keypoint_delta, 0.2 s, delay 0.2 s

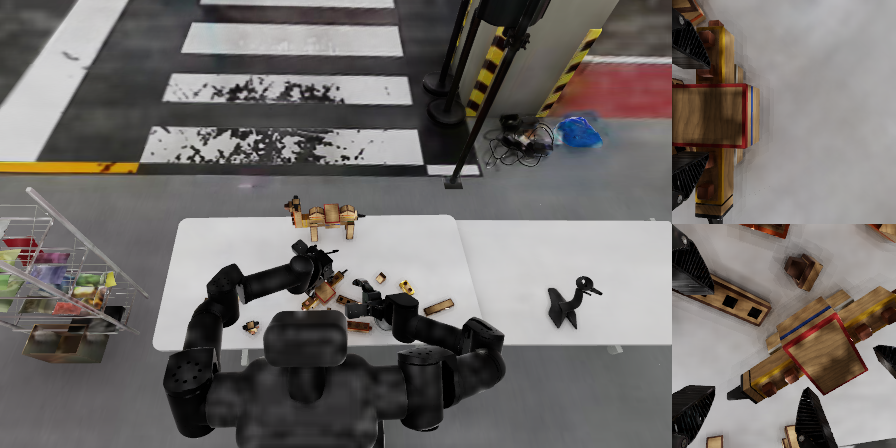R 99 1353 523, -40 75 53, -4 -59 81, 79. L -40 1323 539, 0 100 1, 72 -1 70, 74. Camera 1429, 1 85 53, 100 -2 0

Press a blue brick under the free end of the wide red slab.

R500500500500502497500497504 L503500496504499503497499497
